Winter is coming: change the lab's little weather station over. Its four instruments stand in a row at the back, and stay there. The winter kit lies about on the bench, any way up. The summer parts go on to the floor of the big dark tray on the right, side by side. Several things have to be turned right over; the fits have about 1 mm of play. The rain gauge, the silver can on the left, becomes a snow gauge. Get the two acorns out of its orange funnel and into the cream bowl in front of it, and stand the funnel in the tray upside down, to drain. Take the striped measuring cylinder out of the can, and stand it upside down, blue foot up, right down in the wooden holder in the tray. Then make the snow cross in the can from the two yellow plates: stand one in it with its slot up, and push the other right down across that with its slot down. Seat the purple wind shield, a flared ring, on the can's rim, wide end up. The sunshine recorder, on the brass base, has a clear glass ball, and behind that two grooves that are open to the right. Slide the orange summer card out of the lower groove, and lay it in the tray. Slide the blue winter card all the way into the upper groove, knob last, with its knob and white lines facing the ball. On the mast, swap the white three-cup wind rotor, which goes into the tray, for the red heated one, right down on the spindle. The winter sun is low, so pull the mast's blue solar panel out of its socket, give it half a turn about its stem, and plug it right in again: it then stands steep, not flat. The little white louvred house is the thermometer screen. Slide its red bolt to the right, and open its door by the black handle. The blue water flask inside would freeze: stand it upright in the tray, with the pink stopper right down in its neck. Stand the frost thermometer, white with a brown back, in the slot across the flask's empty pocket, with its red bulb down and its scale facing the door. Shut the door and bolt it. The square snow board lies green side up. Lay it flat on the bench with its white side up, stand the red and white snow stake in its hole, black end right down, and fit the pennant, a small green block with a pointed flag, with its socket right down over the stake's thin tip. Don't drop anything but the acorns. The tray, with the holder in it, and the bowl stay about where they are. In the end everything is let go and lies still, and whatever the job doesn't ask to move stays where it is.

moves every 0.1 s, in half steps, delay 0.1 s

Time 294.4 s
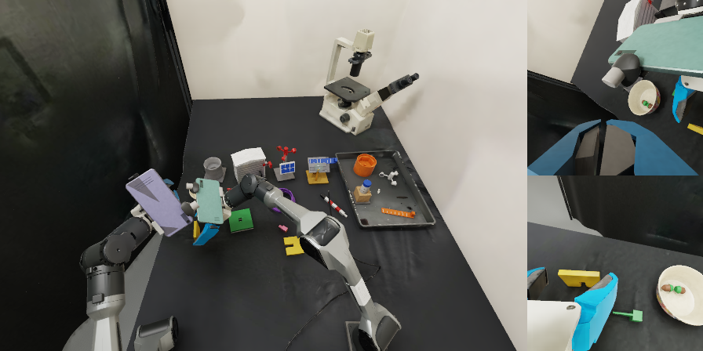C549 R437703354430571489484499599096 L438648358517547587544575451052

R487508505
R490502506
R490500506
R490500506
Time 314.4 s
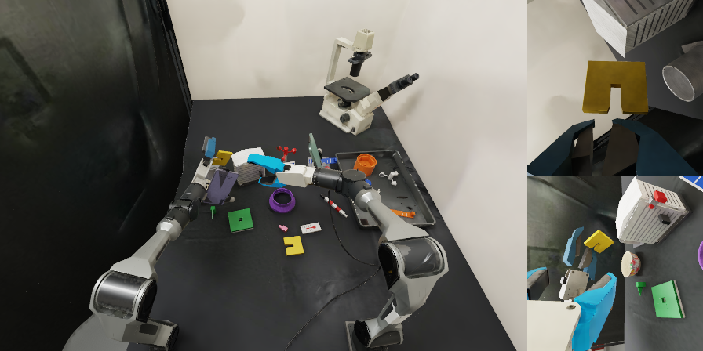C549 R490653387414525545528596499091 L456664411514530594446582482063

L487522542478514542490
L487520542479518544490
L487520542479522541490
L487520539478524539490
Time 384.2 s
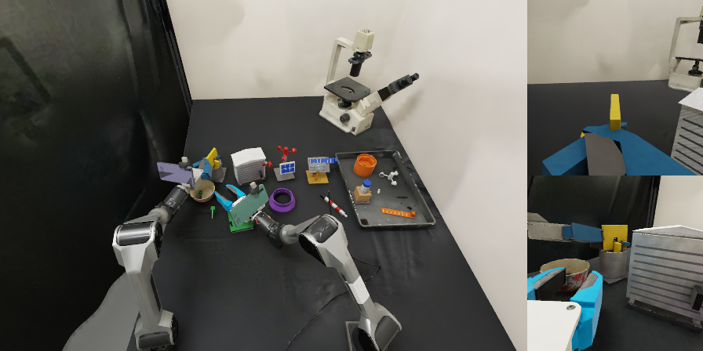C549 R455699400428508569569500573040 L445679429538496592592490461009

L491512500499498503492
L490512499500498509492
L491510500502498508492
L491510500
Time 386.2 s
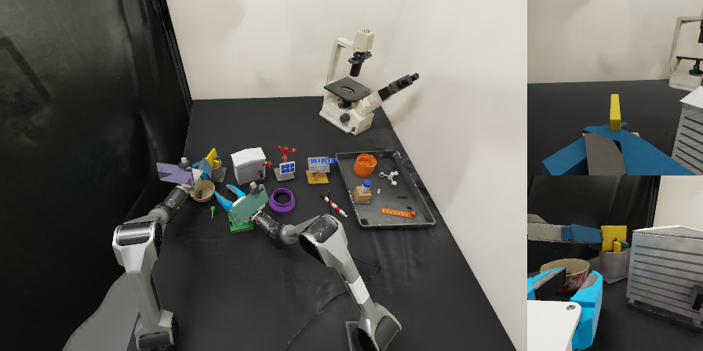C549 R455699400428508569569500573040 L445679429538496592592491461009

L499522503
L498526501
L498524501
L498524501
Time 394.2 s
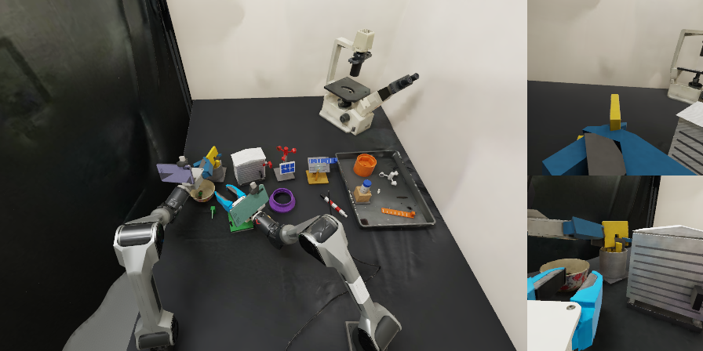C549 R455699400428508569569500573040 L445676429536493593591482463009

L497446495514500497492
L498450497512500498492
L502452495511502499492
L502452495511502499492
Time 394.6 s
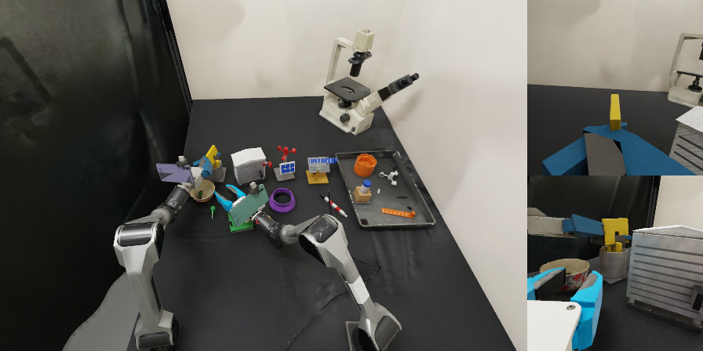C549 R455699400428508569569500573040 L445675429535492593591482464009

L500452496512502498492
L502452495511502499492
L502452495511502499492
L500452496511502499492
L500452496511502499492
L502452495511502499492
L500452496511502499492
L500500500500500500492
hold
L500494500
L502486499
L503476498
L503474498506502499492
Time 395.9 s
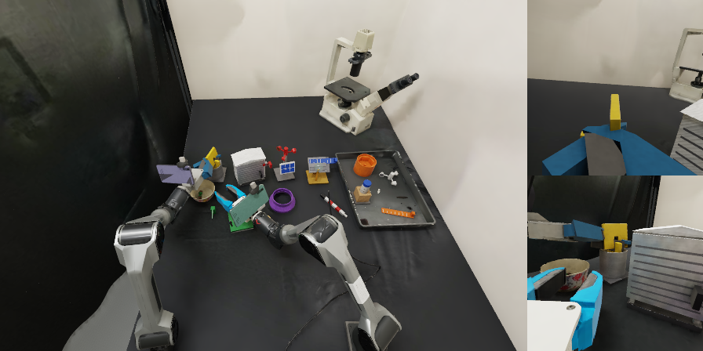C549 R455699400428508569569500573040 L445678430535494594592481465009

L503474496506502499492
L503474496506502499492
L503472498506502499492
L503472496506502499492
L503472496506502499492
L503472496506502499492
L503468496508502498492
L503462496508500498492
L503458496510500497492
L503456494509500495492
L503450494509500495492
L503446494510500494492
L502444495510500494492
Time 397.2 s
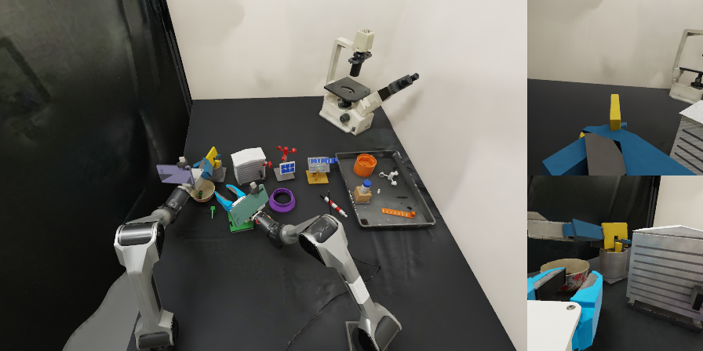C549 R455699400428508569569500573040 L445677430535494594592481465009

L502446495510500494492
L502448495510500494492
L502448495510500492492
L502452495510502492492
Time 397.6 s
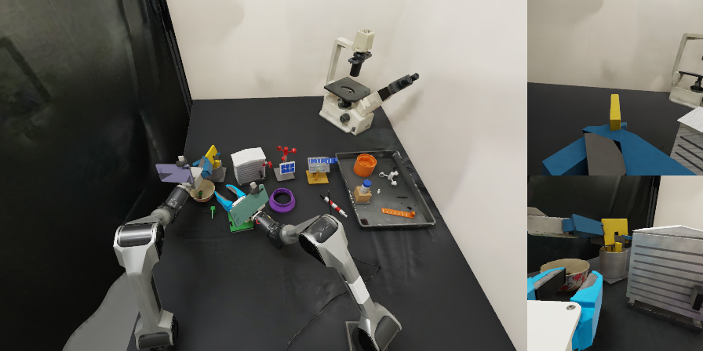C549 R455699400428508569569500573040 L445675430534492594592481465009

L502456495509502495492
L502458495509502495492
L502458495510502497492
L502458495510502497492
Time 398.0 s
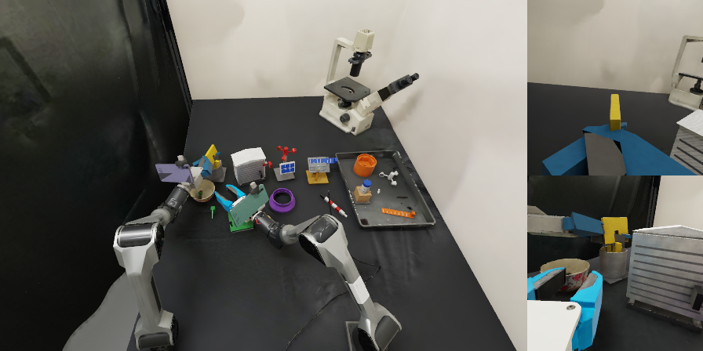C549 R455699400428508569569500573040 L444675429534492594591480465009

L502458495510502497492
L502458495510502497492
L502458495510502497492
L502462495508500498492
L499472498505500497492
L497486499
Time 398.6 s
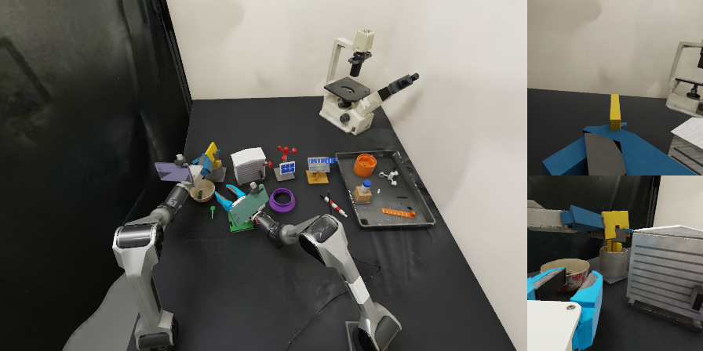C549 R455699400428508569569500573040 L445671429535489593591480464009

L497494502
L497494502
L497494502
L497494502
L497494502
L497494502
L497494502
L498496501
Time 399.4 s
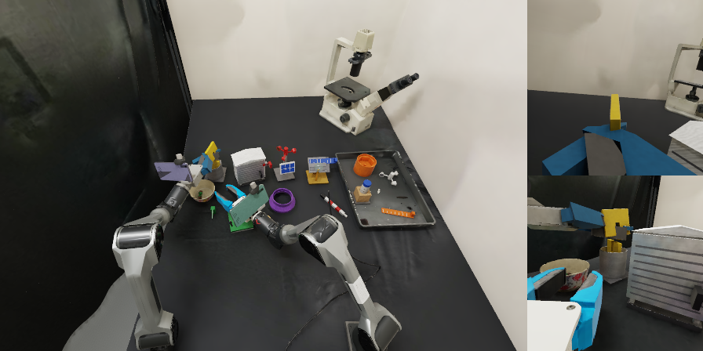C549 R455699400428508569569500573040 L445670429535488593591479463009

hold
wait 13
L498506501
L497520504497500502492
L497526504494498501492
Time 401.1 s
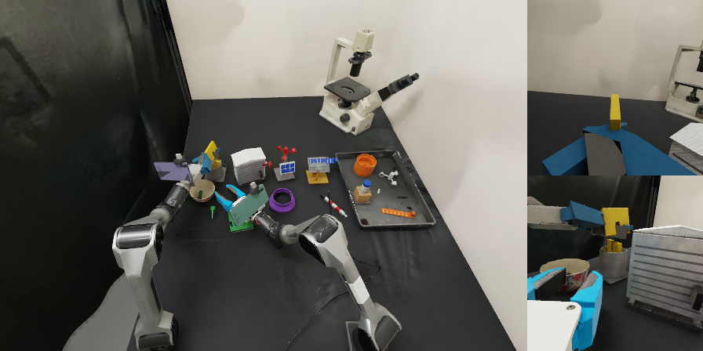C549 R455699400428508569569500573040 L445670429534487593591479464009

L496526505494498501492
L497526504494498501492
L497526504494500501492
L497526504494500501492
L497526504494500501492
L497526504494500501492
L497526504495500503492
L497526504495500503492
L499526503494500501492
L499526503494500501492
L499526503494500501492
L499526503495500503492
L499526503494500501492
L499526503494500501492
L499526503494498501492
L499528503495498503492
L499528503495498503492
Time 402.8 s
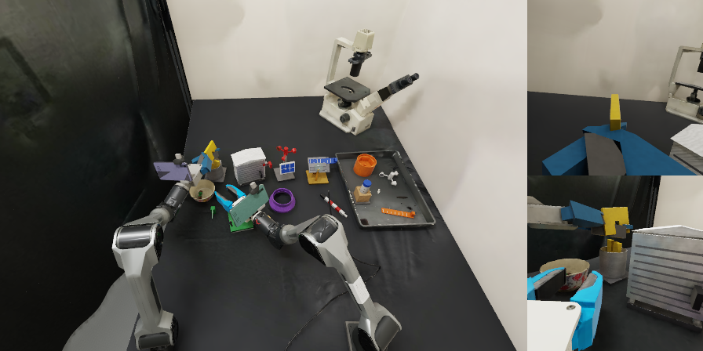C549 R455699400428508569569500573040 L444669429534487593591479464009

L501528502494500501492
L502532503494500501492
L504534503494500501492
L504538503494500501492
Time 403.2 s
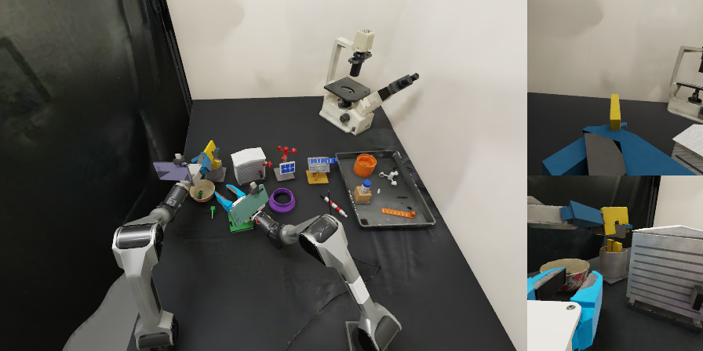C549 R455699400428508569569500573040 L444669429533487593591480465009

L503538501494500501492
L504538500494500501492
L504538500
L505540502
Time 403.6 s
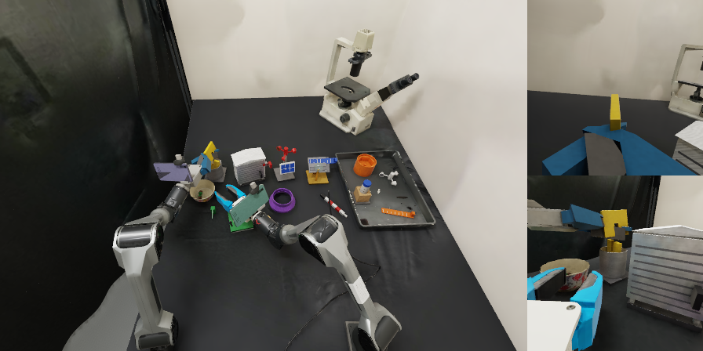C549 R455699400428508569569500573040 L444671429533488594592480465009

L507540501
L507542501
L506540499
L506540499
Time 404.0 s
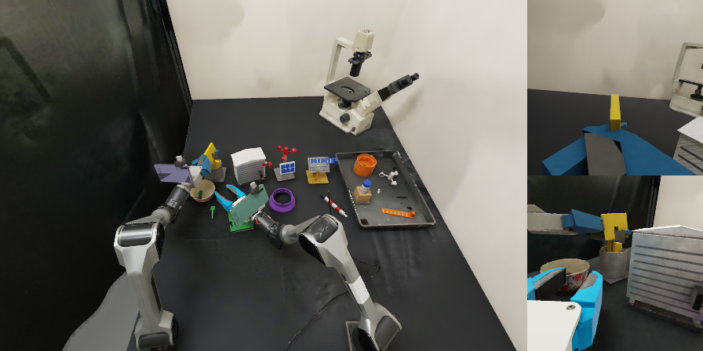C549 R455699400428508569569500573040 L444673430533488594592480465009

L506540499
L506538499
L506538499
L507538501
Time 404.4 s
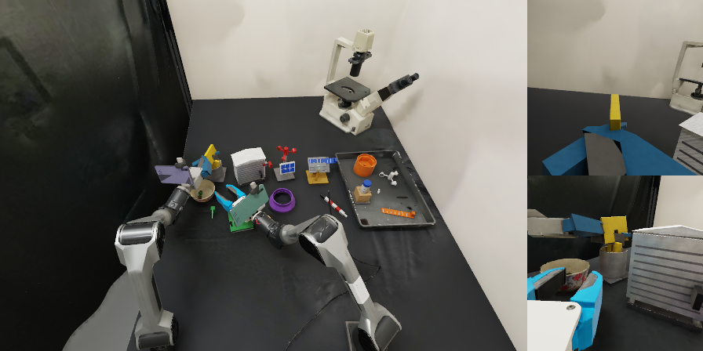C549 R455699400428508569569500573040 L444675429533488594592480465009

L507538501
L508534498
L508530498
L505528497
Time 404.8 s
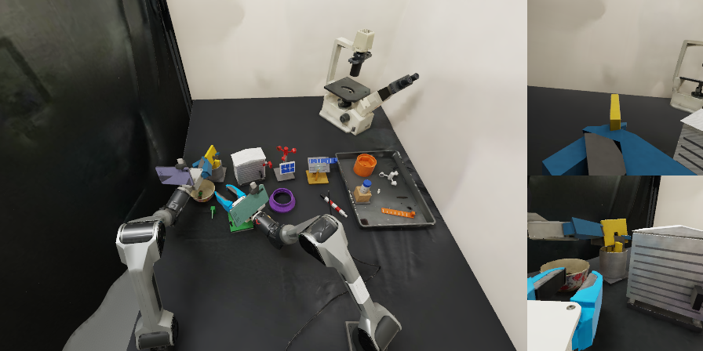C549 R455699400428508569569500573040 L444676430533488594592480465009

L504528495
L503530494
L503530494
L501528493
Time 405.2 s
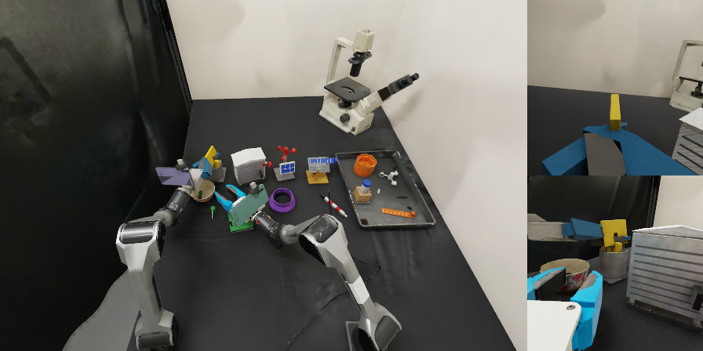C549 R455699400428508569569500573040 L444677429533488594592480465009

L499526494
L499526494
L500524496
L500524500492500502492
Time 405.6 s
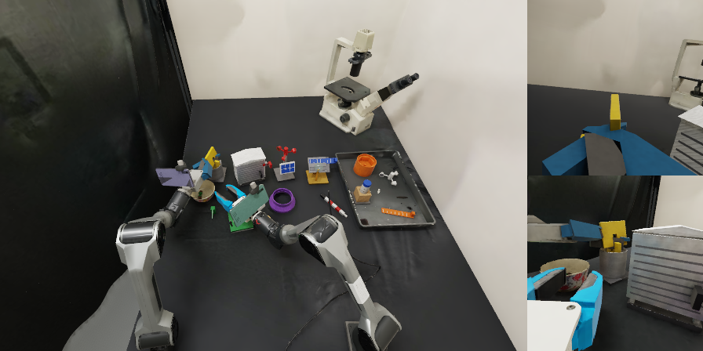C549 R455699400428508569569500573040 L444677428533488594591479465009

L502526503488500502492
L503526505486500503492
L506522506486502503492
L507520505489502504492
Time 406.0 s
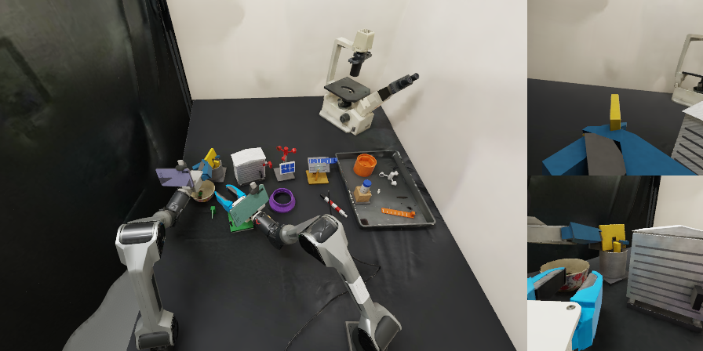C549 R455699400428508569569500573040 L443679429532491594592479467009

L507522505490502503492
L506524503490502503492
L508528502492502502492
L508530502492502502492
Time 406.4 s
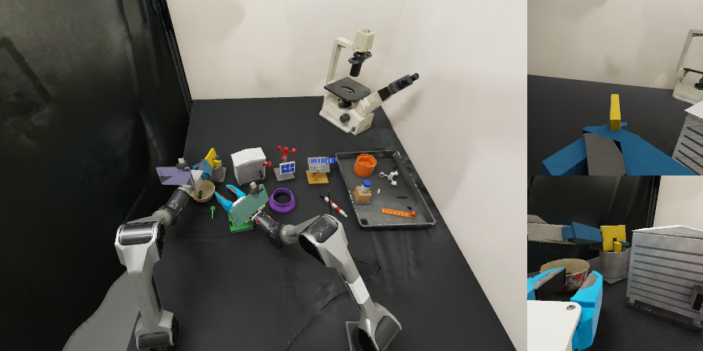C549 R455699400428508569569500573040 L443680430532494594592479467009

L510532501490502503492
L510530501490502503492
L510530501490502503492
L509530500492502502492
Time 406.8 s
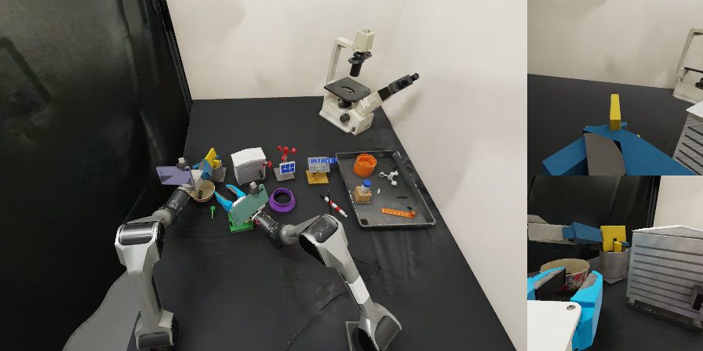C549 R455699400428508569569500573040 L443680430532495595592479467009

L509530500492502502492
L509530500493502504492
L511528499493502504492
L511528499492502502492
L511530499492504502492
L509530500492502502492
L509528500492502502492
L509530500492502502492
L509530500492502502492
L509530500492502502492
L506522499494502501492
L504514500
L503504501498500501492
L500496500
L500490500500500500492
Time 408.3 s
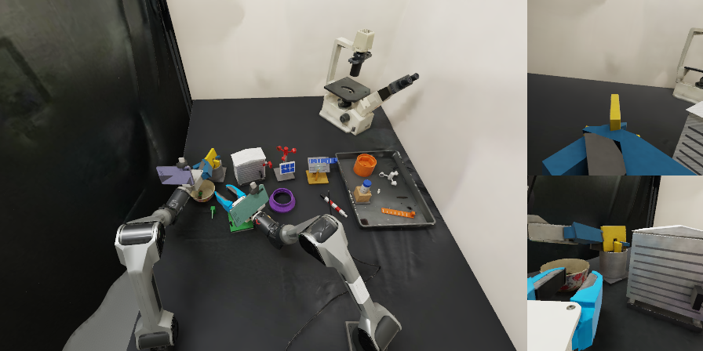C549 R455699400428508569569500573040 L443680430532495595592479467009

L499482498
L501476497503500496492
L503474496502500495492
L505474497502500492492
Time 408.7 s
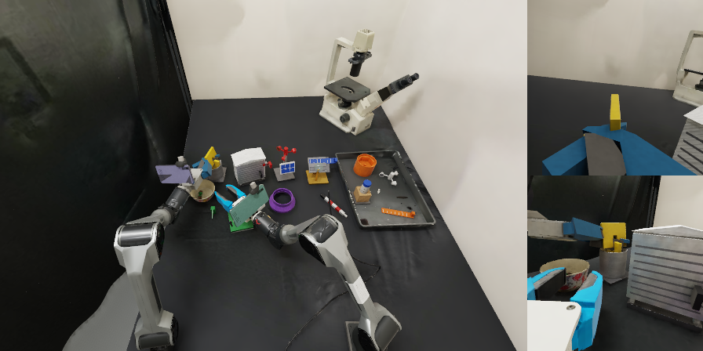C549 R455699400428508569569500573040 L443677430532495595592478468009

L507472496502500492492
L507476496502498492492
L506478494502498492492
L503488496499500494492
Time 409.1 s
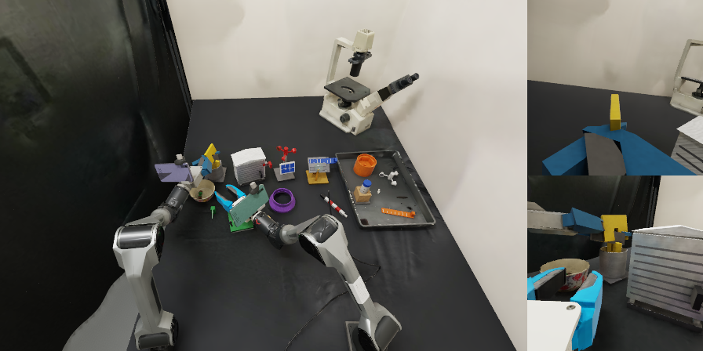C549 R455699400428508569569500573040 L444673430531491595591476467009

L503498496
L501502497
L501506497
L502506499
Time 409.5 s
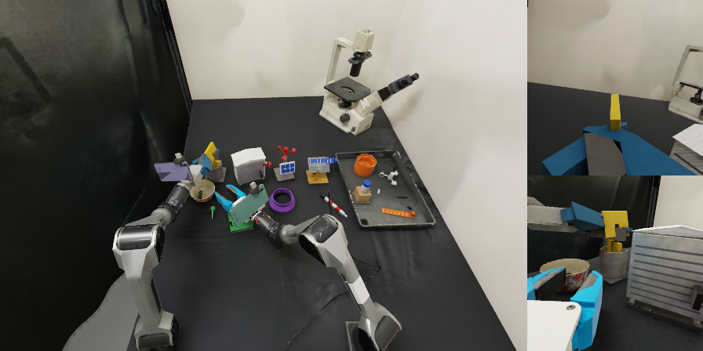C549 R455699400428508569569500573040 L444671429531490595591474467009

L502506499
L501506497
L501506497
L502506499
L502506499
L501506497
L501506497
L502506499
L502506499
L501506497
L501506497
L502506499
L501506497
L501506497
L502506499
L502506499
L502506499
L501506497
L501506497
L502504499
L501504497
L501506497
L502504499
L502504499
L499486494498496501492
L495466491499492503492
L483446477496482505492
L472436465491472505492
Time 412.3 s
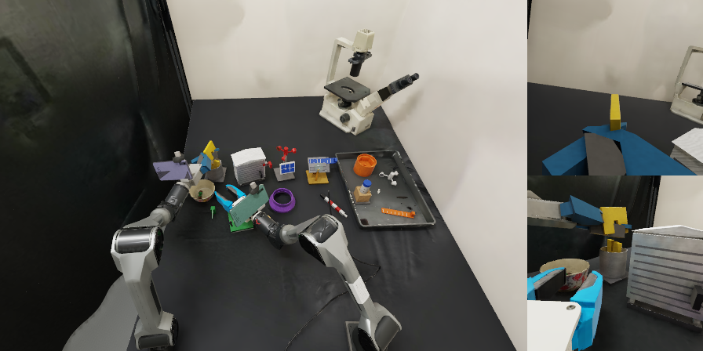C549 R455699400428508569569500573040 L444669429530491595592474469009

L463448450484468504492
L459462438478466501492
L468484447479474500492
L472500440477480495492
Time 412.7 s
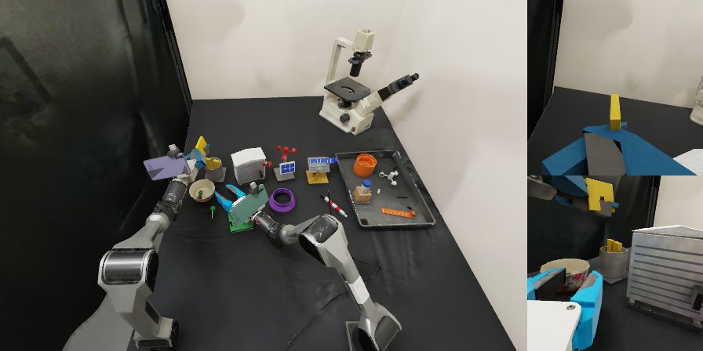C549 R455699400428508569569500573040 L438656420512498599596475488009

L475506429473482492492
L481510437476486493492
L486510433476488493492
L488512424474492489492
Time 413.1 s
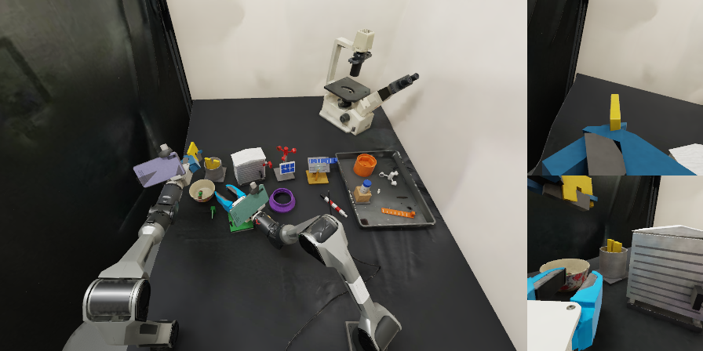C549 R455699400428508569569500573040 L434654411503508600596471500009

L492514431475494491492
L493516429475494489492
L487516423473494488492
L486514430475494489492
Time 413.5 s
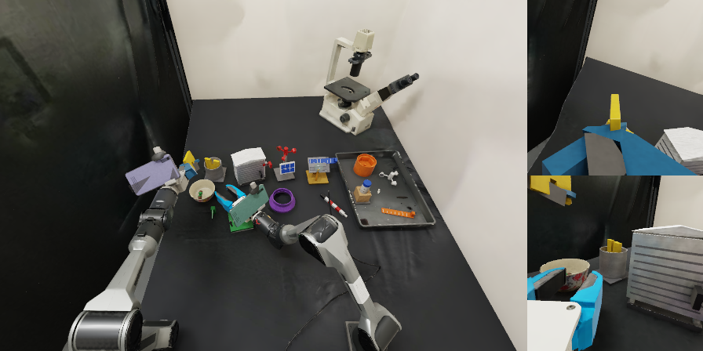C549 R455699400428508569569500573040 L433653398499521598594466508009

L487514427476498486492
L491508422477500488492
L496502431481502490492
L503498427481504490492
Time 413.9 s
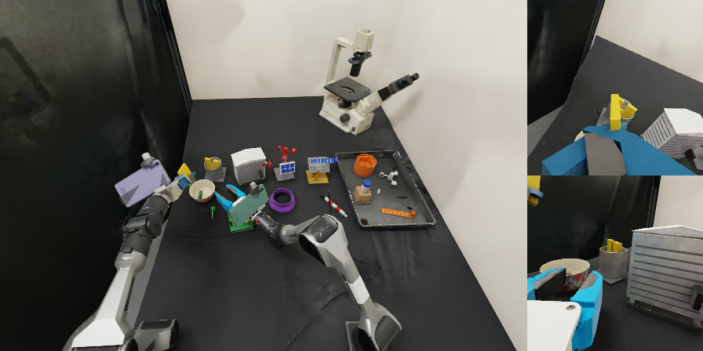C549 R455699400428508569569500573040 L431654385499534594590460515009

L506496424481506490492
L510498431483508489492
L518494433486510492492
L522492440489512492492
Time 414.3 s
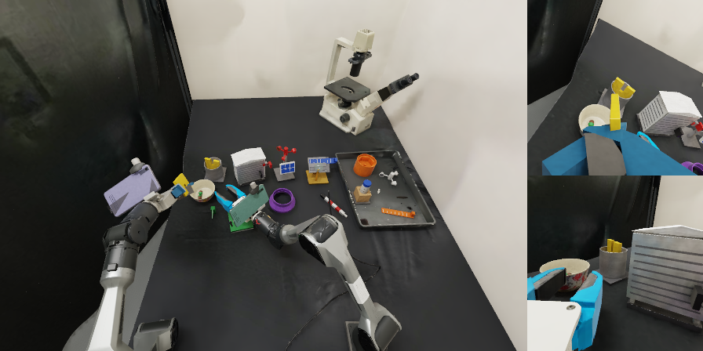C549 R455699400428508569569500573040 L431653373504542591588456517009

L523492446490512494492
L518494463494510497492
L518494470495510498492
L516494475496510497492
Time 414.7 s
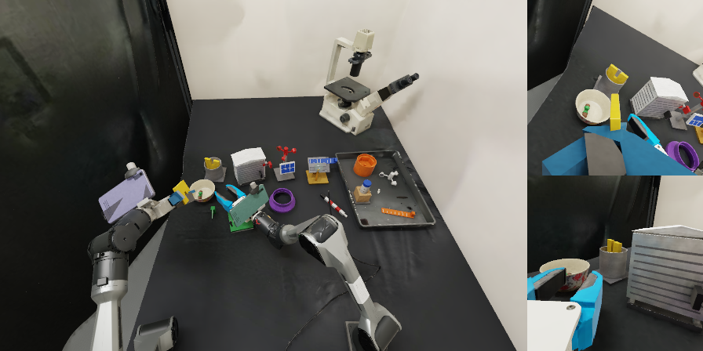C549 R455699400428508569569500573040 L434651365510546588588454514009

L517492477496510497492
L516492480498508497492
L515494482499506498492
L515494485499506498492
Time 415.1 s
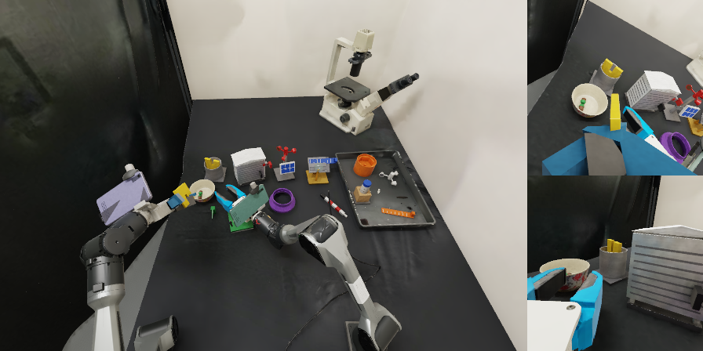C549 R455699400428508569569500573040 L435649362514546588588453511009

L513494486497506499492
L513494486497508499492
L512496489499506498492
L510500492
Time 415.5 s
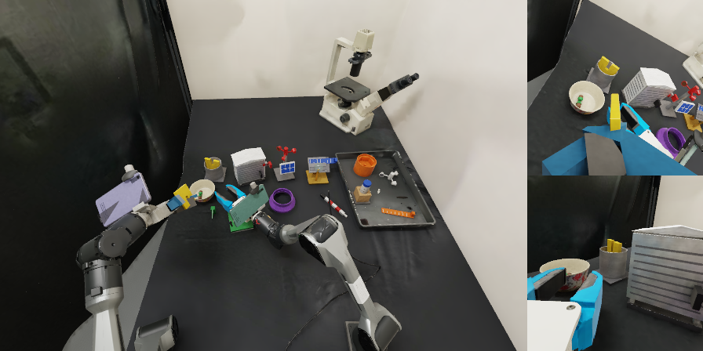C549 R455699400428508569569500573040 L437648359516546587588453509009

L507500496
L503504498
L503506498
L504506500
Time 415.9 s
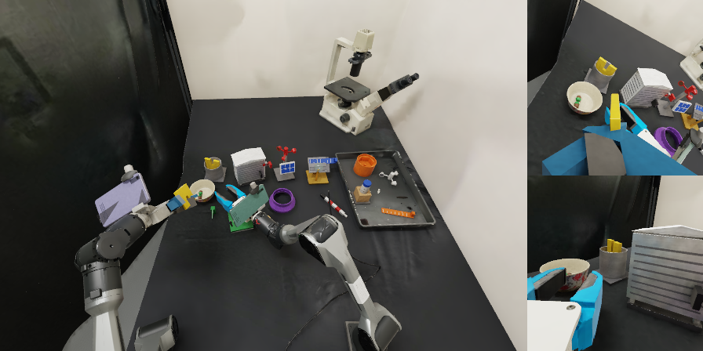C549 R455699400428508569569500573040 L437647359516546587588453508009

L504506500
L504506500
L504506500
L504506500
L504506500
L504506500
L503506501
L500504500
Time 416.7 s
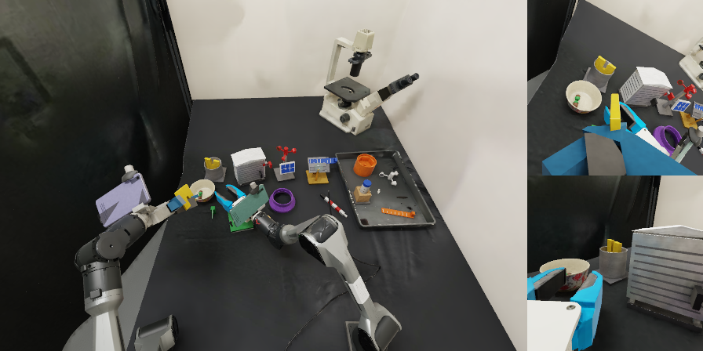C549 R455699400428508569569500573040 L438647359517546587588453508009

L500504500
L500504500
L500504500
L498504501
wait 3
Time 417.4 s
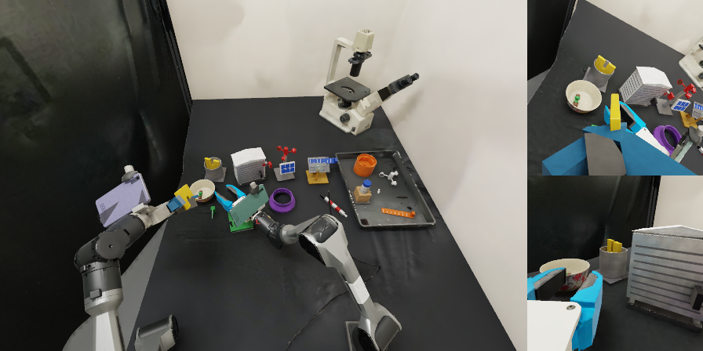C549 R455699400428508569569500573040 L438647359517546587588453508009

L501504502
R518492495500504496500 L501510506497496499492
R535484490500508491500 L502516512498492497492
R558470493497516483500 L498520526499486494492
R573456503497524479500 L493522536502480492492
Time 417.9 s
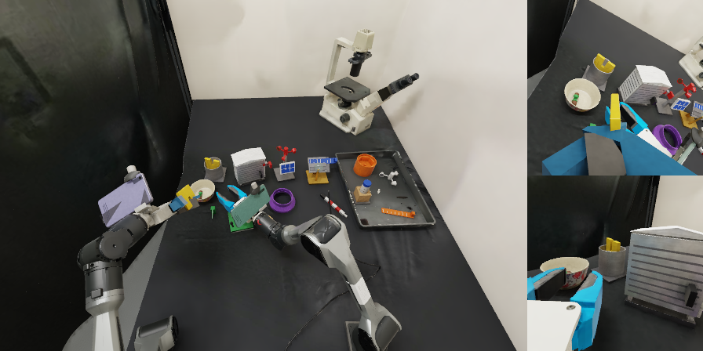C549 R458698399429511570570499571040 L439649359517546587587452509009

R556462506497520483500 L491514530503484494492
R557464503492518482540 L495508540509484495492
R567468497486518478540 L500504550513486495492
R560476492486516478539 L501500547513486495492
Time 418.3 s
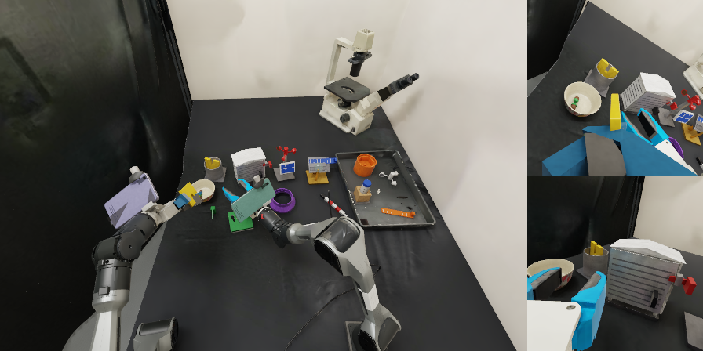C549 R468690401439519577577492563063 L439650364512543589584448514009

R563472486482514480520 L510494559519490494492
R567472477478510480507 L523486567526492493492
R551484476481506486500 L521486555522496495492
R546480472480502488500 L534476552527502494492
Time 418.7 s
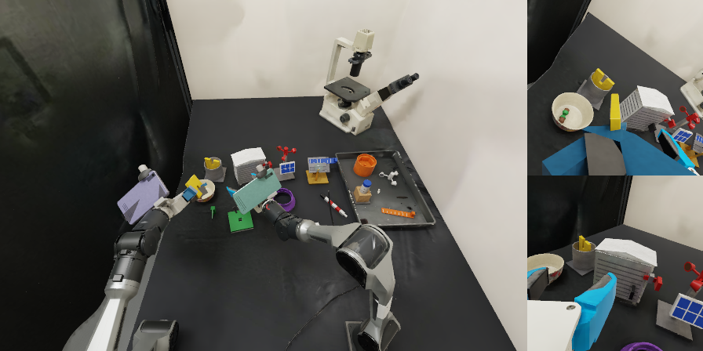C549 R477684399447532578580490559092 L442652373508536593581444515009

R552478474478500489500 L548472553531508494492
R546478477482500492500 L549474546527508494492
R545468478483498494500 L557474541526512493492
R545462478483496494500 L571474538526518490492
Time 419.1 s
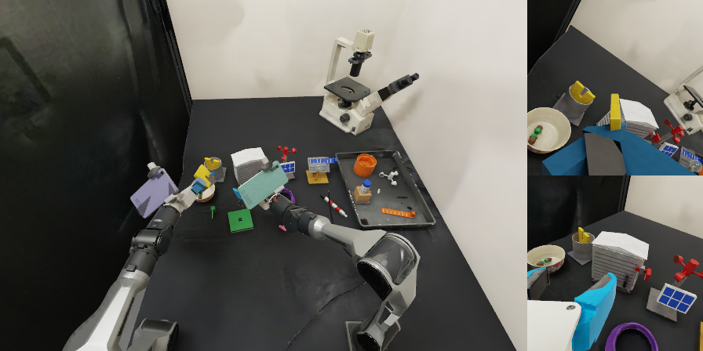C549 R484681394449543574580492560092 L448650381512524596579439505009

R543464478484494495500 L571476534525518491492
R545460475484492495500 L577480528524524489492
R547460469484490495500 L588484522521530488492
R542464472487488493500 L586486514518530488492
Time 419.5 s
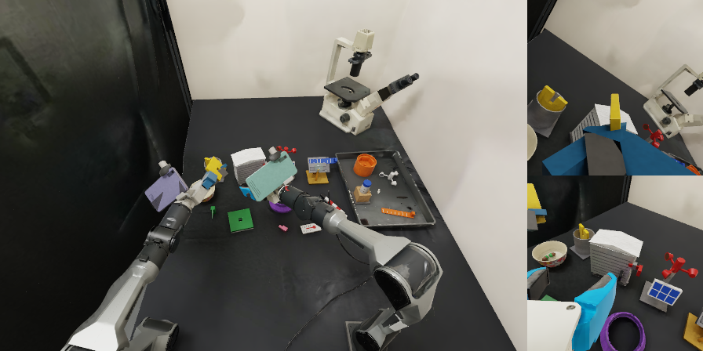C549 R491675391448551568578495563092 L458648386521512597576435492009

R541456466489484497500 L592494509516534487492
R539452463489480497500 L591498504512534484492
R530456467492482498500 L580500499508530486492
R519454469496482500500 L570504493505528488492
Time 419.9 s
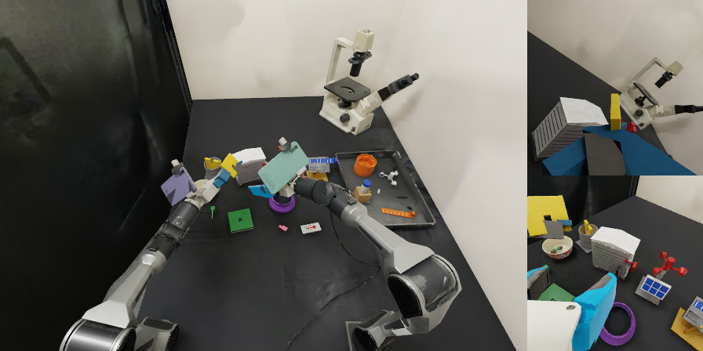C549 R498668386444557560572497569092 L470648389536503593568431476009

R513458470498482501500 L561506491503526489492
R510462469498482501500 L556508490501524490492
R506464474501484502500 L544506492501520493492
R502468478501484502500 L535506492501518493492
